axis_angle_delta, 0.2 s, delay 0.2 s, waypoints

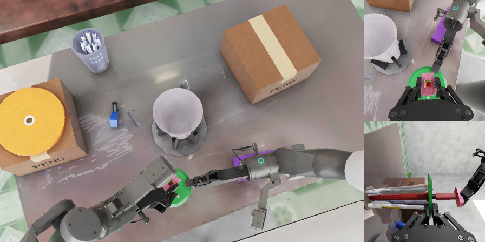R 224 0 128, 11 99 1, 0 -1 100, 6. L 232 39 199, 22 -67 -71, -95 -31 0, 21. Camera 117 51 1045, 27 -9 -96, -32 -95 0

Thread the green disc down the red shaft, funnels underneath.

right position: 0.0 0.0 0.0; rotation: -0.96 0.28 -0.05 0.3; gripper: 0.0
left position: -0.2 0.0 -2.1; rotation: -0.33 -0.02 0.94 0.3; gripper: 0.0
